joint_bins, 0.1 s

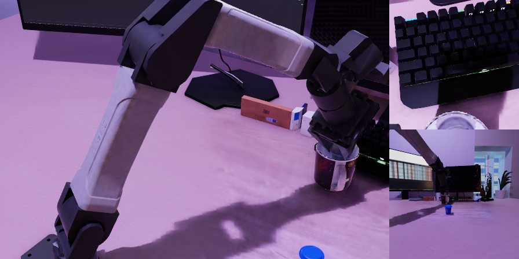R joints -30 118 90 -25 -10 -13, 443 -235 71, 61 -14 -78, -24 -97 -1, 34. Camera -336 -441 611, 70 47 -54, 56 -83 0

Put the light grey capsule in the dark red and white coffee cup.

128 128 128 128 128 128 80
